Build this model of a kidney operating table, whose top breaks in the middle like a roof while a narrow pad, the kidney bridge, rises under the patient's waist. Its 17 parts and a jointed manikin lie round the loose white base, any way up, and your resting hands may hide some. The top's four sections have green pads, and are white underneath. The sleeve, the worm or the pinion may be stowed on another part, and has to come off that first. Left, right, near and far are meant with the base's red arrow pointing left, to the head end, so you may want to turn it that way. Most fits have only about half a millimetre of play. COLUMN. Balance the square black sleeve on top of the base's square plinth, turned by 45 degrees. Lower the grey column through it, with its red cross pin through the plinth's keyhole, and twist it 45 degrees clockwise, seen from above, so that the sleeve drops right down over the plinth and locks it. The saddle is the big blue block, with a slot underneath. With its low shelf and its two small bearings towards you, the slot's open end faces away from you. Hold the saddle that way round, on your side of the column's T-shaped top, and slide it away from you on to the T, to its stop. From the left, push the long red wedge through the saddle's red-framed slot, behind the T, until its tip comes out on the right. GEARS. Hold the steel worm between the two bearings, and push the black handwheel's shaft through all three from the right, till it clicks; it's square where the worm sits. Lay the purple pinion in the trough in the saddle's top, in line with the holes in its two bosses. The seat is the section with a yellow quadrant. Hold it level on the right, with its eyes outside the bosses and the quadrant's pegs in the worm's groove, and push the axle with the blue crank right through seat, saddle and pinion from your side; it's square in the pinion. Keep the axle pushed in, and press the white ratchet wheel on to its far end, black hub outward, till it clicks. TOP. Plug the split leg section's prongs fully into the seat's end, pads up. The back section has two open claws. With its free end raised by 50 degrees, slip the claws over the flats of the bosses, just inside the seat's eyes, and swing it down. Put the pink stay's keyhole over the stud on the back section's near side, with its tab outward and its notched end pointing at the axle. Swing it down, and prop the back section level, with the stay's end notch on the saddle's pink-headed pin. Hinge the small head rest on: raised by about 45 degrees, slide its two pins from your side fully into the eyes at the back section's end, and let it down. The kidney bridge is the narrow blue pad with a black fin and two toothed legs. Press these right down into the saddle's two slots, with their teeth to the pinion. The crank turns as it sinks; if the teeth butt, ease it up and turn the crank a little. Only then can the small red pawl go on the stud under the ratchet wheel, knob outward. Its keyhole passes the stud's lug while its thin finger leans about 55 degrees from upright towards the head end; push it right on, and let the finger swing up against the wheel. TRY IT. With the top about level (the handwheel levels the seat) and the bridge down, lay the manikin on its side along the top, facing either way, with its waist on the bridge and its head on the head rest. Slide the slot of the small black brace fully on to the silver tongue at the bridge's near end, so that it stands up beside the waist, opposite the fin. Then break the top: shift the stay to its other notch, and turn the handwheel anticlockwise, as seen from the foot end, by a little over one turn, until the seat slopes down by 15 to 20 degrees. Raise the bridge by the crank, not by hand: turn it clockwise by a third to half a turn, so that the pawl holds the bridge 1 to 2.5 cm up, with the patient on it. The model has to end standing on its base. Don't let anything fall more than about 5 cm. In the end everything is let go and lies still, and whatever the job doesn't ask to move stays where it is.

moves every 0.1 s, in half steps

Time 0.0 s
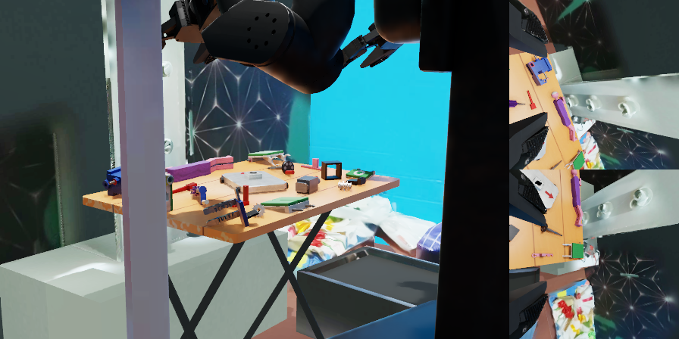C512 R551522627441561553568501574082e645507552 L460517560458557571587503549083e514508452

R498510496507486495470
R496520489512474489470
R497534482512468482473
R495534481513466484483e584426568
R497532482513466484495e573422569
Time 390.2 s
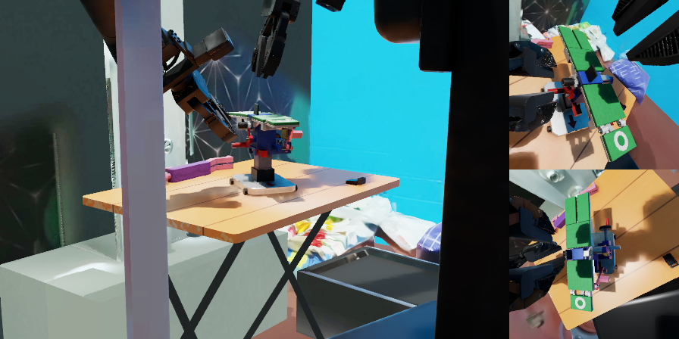C512 R503523588473596493530501405034e583438624 L488551584553564556525552418022e450466476

L486480489
L496490499
L503494503
L500496503
hold
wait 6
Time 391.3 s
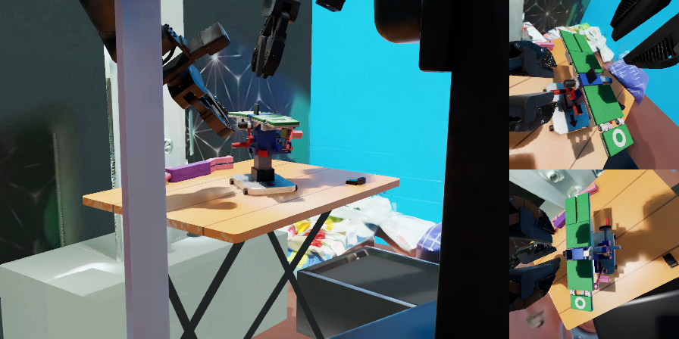C512 R503523588473596493530501405034e583438624 L487549583553563557525552418022e449465474

L482512513491488498522
L465524528481478495522
L461526536478476495517
L461524538479476494507
L461524536479474494500
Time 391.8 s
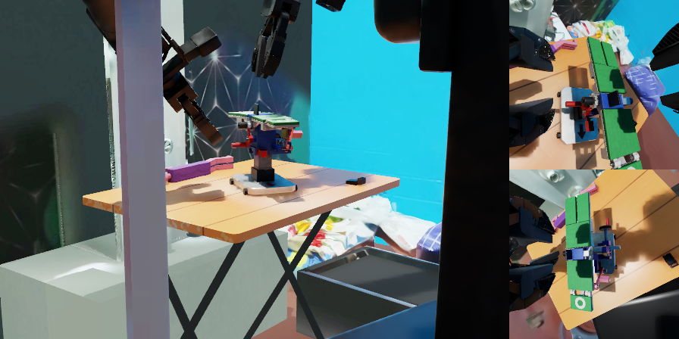C512 R503523588473596493530501405034e583438624 L478555589545571555543536418044e450466480

L458526536478474495500
L461526536478476495500
L461524538479476494500
L460526537479476494500
L460526537478474495500
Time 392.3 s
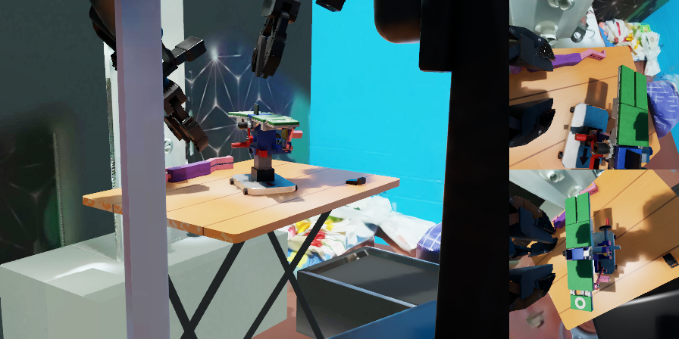C512 R503523588473596493530501405034e583438624 L467562598537579549563517424044e451469491

L476514524488484498500
L481510523491488498500e511514527
L475518521487486497500e514516534
L480518522487484494500
L490512512493490497500
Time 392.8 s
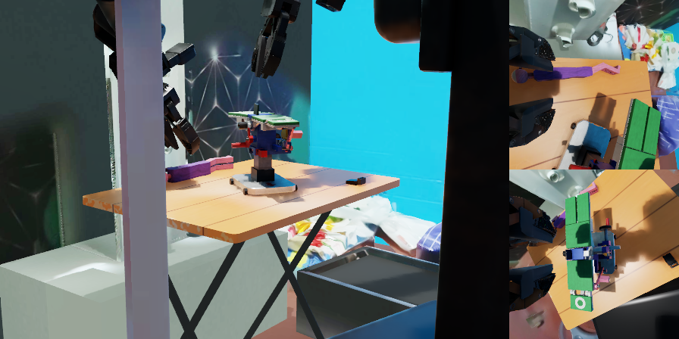C512 R503523588473596493530501405034e583438624 L462565603533583545572508431044e453471500

L490508510494492498500
L488508511493492499500
L487508513493494499500
L491506511496494499500
L490506510496494499500
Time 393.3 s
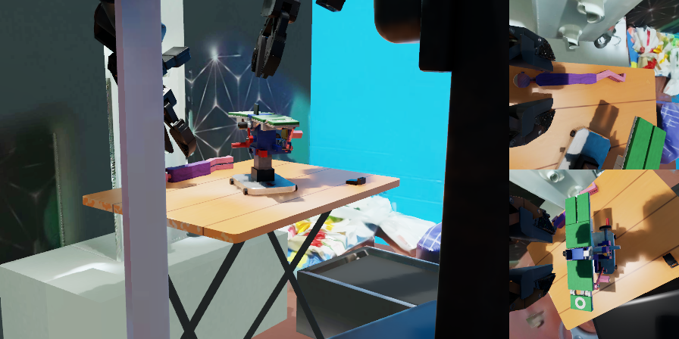C512 R503523588473596493530501405034e583438624 L459567605532585542576504436044e455472505

L491506508496494499500
L492506509496494499500
L494506508496496499500
L498502506
hold
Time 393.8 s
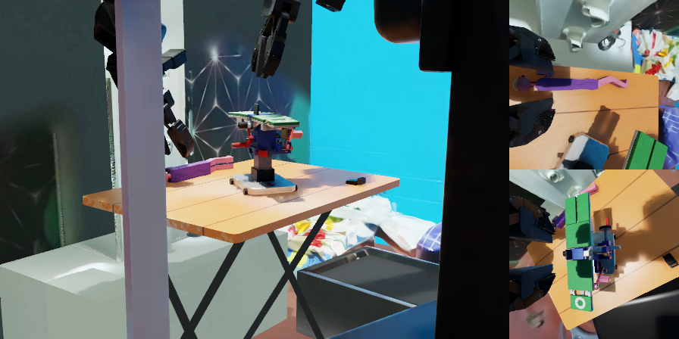C512 R503523588473596493530501405034e583438624 L457568607531586540579501439044e457472509

hold
hold
L510514510498500499492
L517528521498498499492
L516524515500500500494
L512522510
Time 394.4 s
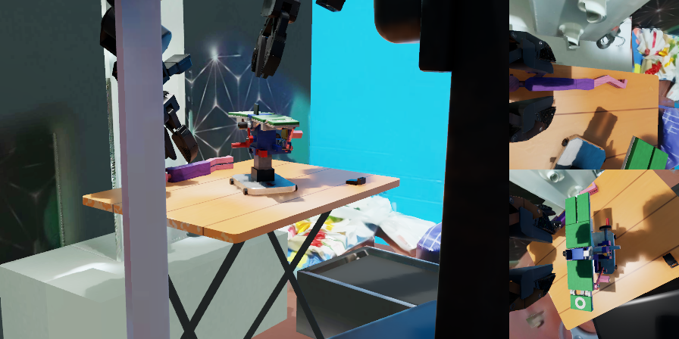C512 R503523588473596493530501405034e583438624 L459572610531586540579500439037e460474513

L508524512500500500500
L514522511
L511520506
L506518505
L507518503
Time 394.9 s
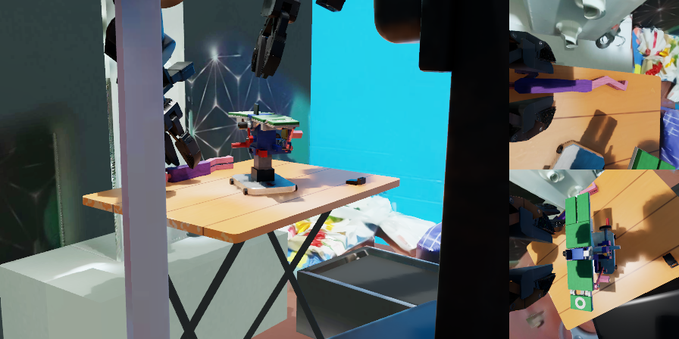C512 R503523588473596493530501405034e583438624 L461576613531586540579500439037e463477517

L506512502
L504512501
L506514502
L507516501
L507516501
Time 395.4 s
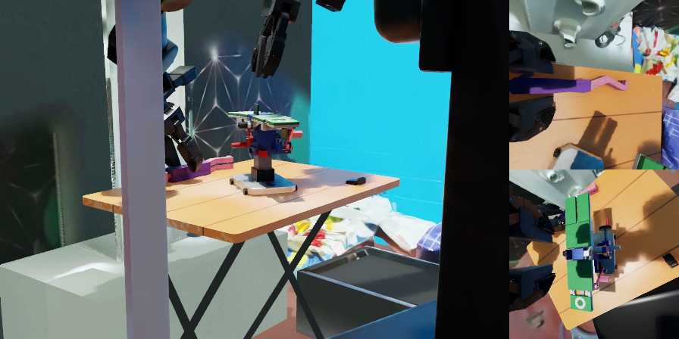C512 R503523588473596493530501405034e583438624 L462578614531586541579500439037e465478519

L503510500498500499463
L503506497498500499462
L501504498500500500472
L501504498500500500477
L501504498500500500477
L501504498500500500476
hold
L501502498
L501502498
L501502498
L501502498
L501502498
L501502498
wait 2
R523498519 L505480504505500497490
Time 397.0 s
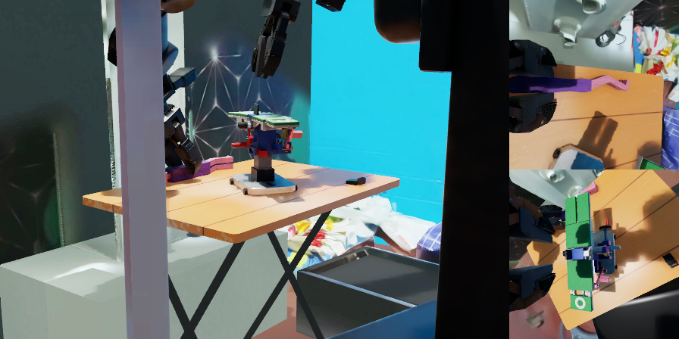C512 R503523588473596493530501405034e585438624 L462578614532586540579499439024e465478519

R547494538 L509458508511500493490
R551494541 L506448512511500493490
R551492536 L507446521511500493490
R554490538 L510442529513500490490
R550492537 L509448528513500493490
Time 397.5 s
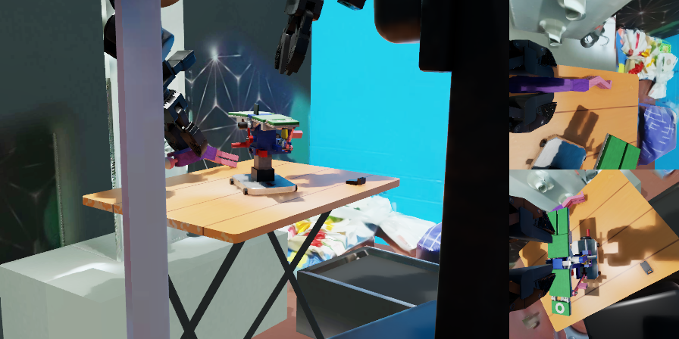C512 R517521599473596493530501404034e599437628 L466568617538579548579499439024e461476514

R550492537 L513452528513500493490
R554490541 L519450533512500492490
R550492537e561482500 L516454534512500492490
R548492536e561480498 L509448518508496496490
R556492542 L505438504504492498490
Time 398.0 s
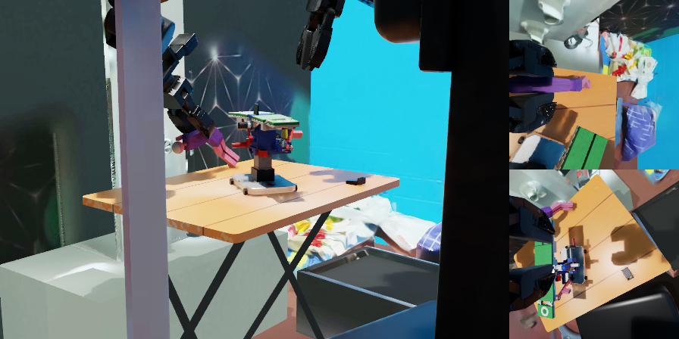C512 R529520609473596493530501405034e615435628 L470558622541573554580499441024e459475511

R553492540 L500438497503492500490
R549494534 L502434488503486500490
R551494536 L504430475503478500490
R554494538 L507426469503476500490e477490436
R532496521 L511428468500476500490e485496442
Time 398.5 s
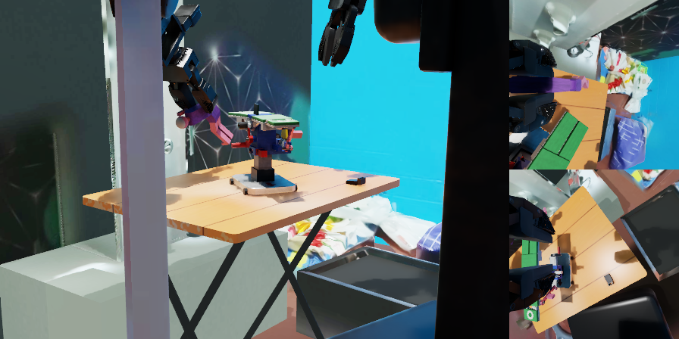C512 R542518618473596493530501405034e630434626 L471543616530573561590500455024e453470498

R509498505 L516432467501476498490
L517432470503476500490
L523438465501476498490
Re501486498 L533438465501476498490
Re501486498 L533442465501476498490
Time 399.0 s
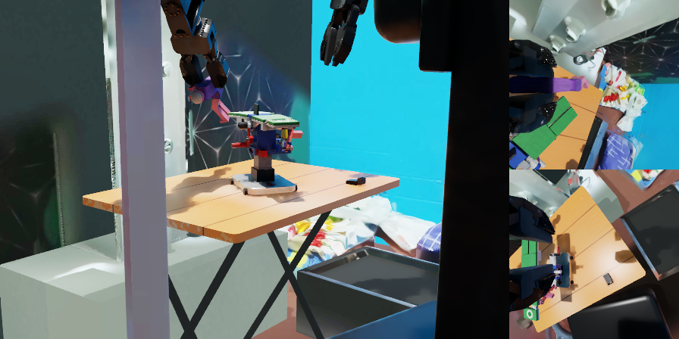C512 R542518618473596492530501405034e631434625 L476528607516573566597499477024e451470488

L538444466503478500490
L540448466503476500490
L545450467501476498490
L548454469500476497490e511524499
L549452470501476498490e513526506
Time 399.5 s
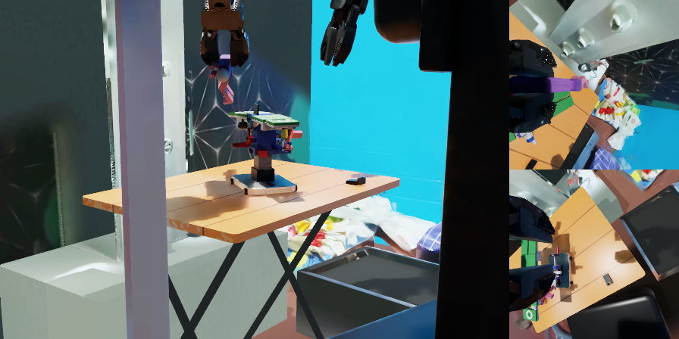C512 R542518619473596493530501405034e631433625 L486516598499573568600500501024e452473484

L555456473501478498490
L554470477501478498490
L552482483501478498490
L548492485500482497490
L539494490500488497490
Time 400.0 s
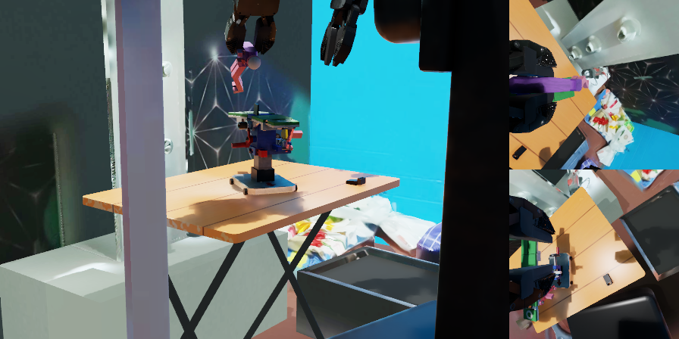C512 R542518619473596493530501405034e631433625 L497510593486573567598500521024e456480488

L528504497501488498490
Re501488498 L522510502501488498490
Re501488498 L519512502500490500490e504504514
L514510501500492500490e499496514
L512506502500492500490
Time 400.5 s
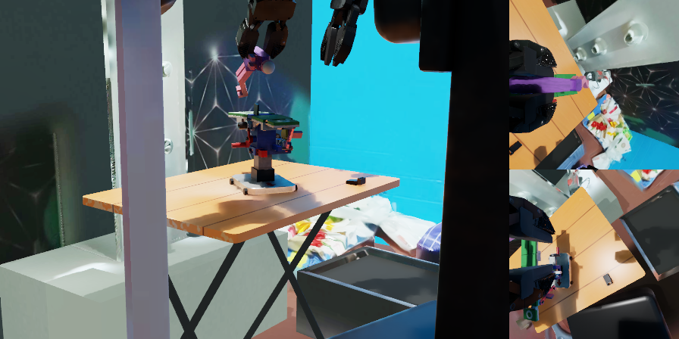C512 R542518619473596493530501405034e631431625 L501513593480573565595499530024e459483492

L510506503500492500490
L512506504500492500490
L509508502500494500490e498494512
L506504502e492488507
hold
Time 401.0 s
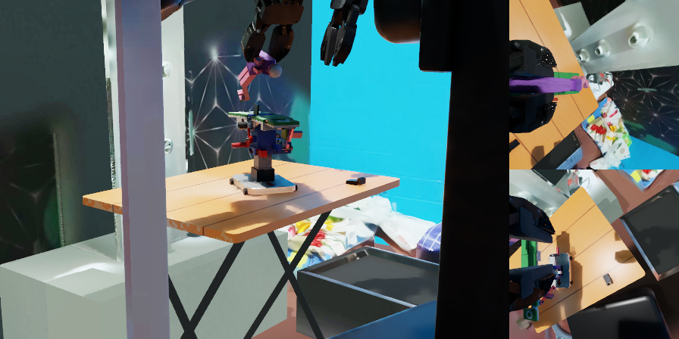C512 R542518619473596493530501405034e631431625 L503515593477574564594499535024e460484494

L497496503
L497496503
L497496503
L497496503
L497496503
L499496502
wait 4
L498522499502498501490
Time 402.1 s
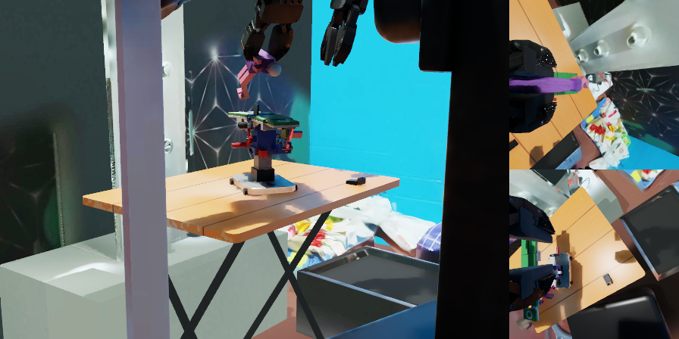C512 R542518619473596493530501405034e631431625 L503514594477573565594499535024e460484494

L500542497502496501490
L510554478493496499490
L515548466488498496490
L515542466487500494490e496496489
L513538472488500496490e492492494
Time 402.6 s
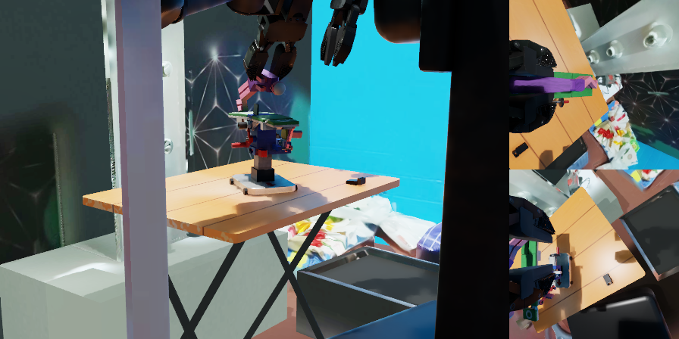C512 R542518619473596493530501405034e631431625 L505525588477577559593500537024e461486491

L509530479490502497490
L504518488494502498490
L501516493496500499490
L502518491496500499490
L503520490494500498490
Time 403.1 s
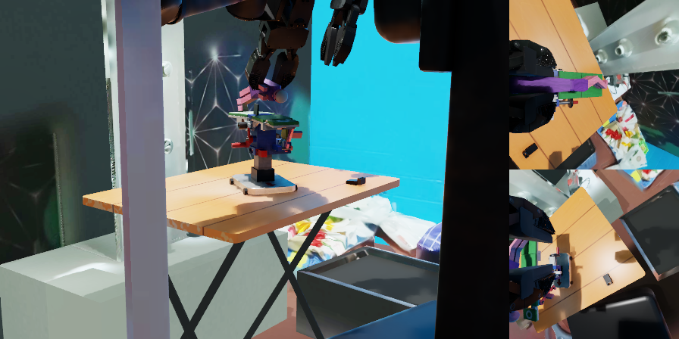C512 R542518619473596493530501405034e631431625 L506529586478580556593500537024e460486490

L505518491e492488504
L503516493496500499490e489484504
L502514494496500499490
L502514494
L502512494
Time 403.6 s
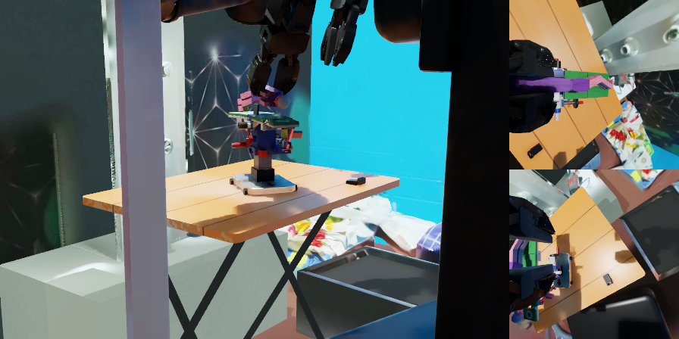C512 R542518619473596493530501405034e631431625 L507532584479582554593500537024e459484491

L501508496
L501504498e493492505
Le495492506
hold
hold
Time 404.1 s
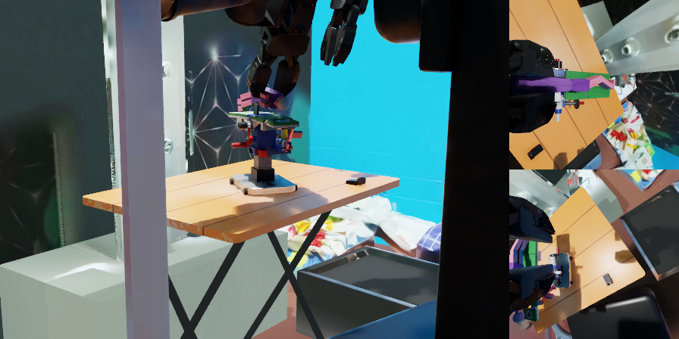C512 R542518619473596493530501405034e631431625 L507533584479582554593500537024e458483491

hold
L501506496500502497490
L499510494501502496490
L499514494
L501514496497500497490
L503512497
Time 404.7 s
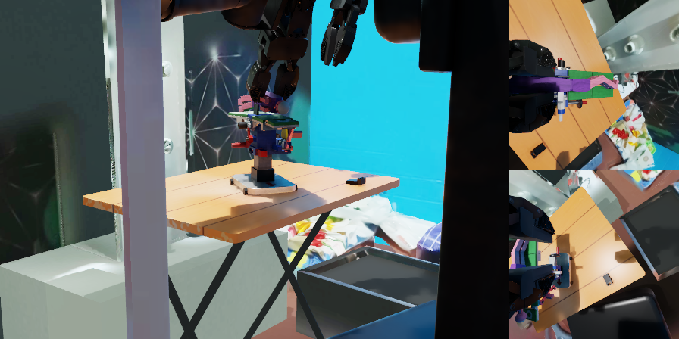C512 R542518619473596493530501405034e631431625 L507535583481582553593498536024e458483489

L500512497
L503512497497500500490e494490508
L501512496e492488509
L498510499496500499490
L500512497
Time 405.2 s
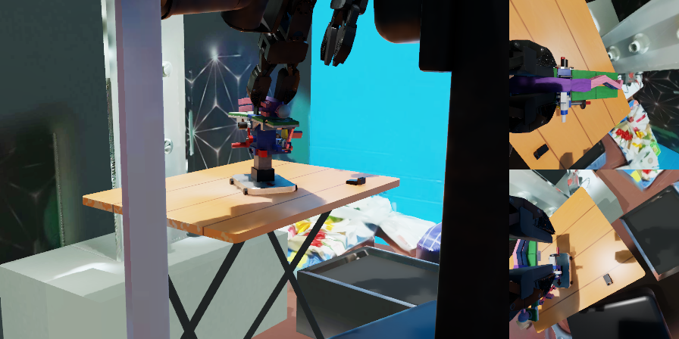C512 R542518619473596493530501405034e630431625 L507537582482584551593498536024e457481490

L501510498
L501506498
hold
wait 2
R506526492499514492510 L500502500498500499514
R510552485497528485510 L500502500498500499513
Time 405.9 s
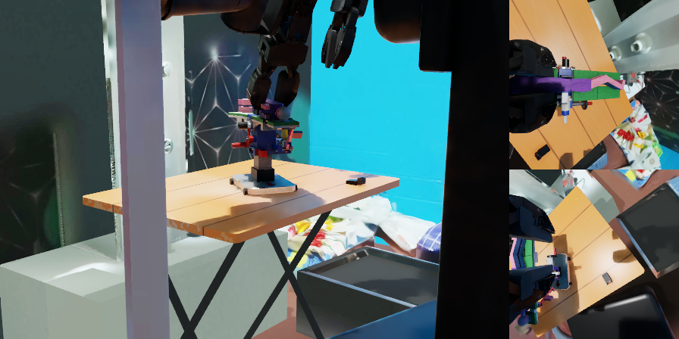C512 R543521617476597494523500403038e628432626 L507539582482584551593498536028e457481490

R512564482495532481508 L503486493500500500511
R513566484495532481500 L505470484500500500505
R515568484496534479500 L508460481
R515568484496534479500 L505458481
R515568484496534479500 L503474490e487478503
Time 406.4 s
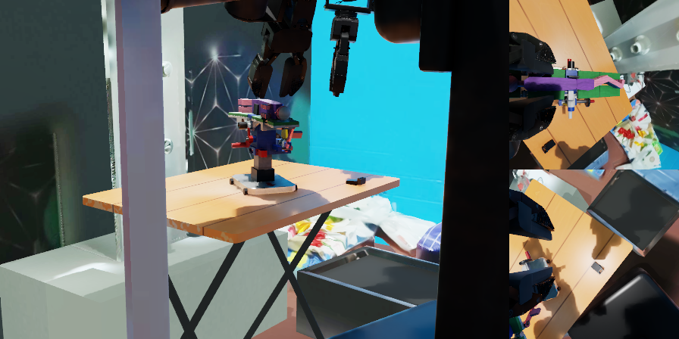C512 R545535613489599496496495400043e616437628 L509532578483585550593498536035e456480489

R517568483495534481500 L498490499e488478506
R517568483495532481500
R517568483495532478500
R515566481495534478500
R517566483496534479500
